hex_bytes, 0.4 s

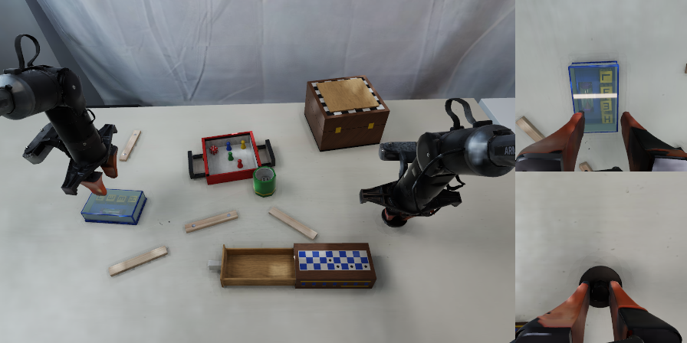R 252 540 387, 2 97 24, 100 -1 -7, 16. L -319 507 449, -1 100 2, 17 -2 99, 39. Camera 592, -2 73 68, 100 3 0

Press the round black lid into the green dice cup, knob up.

8F95E873C8717C65C6FFF85190281979F80EA4FA8F
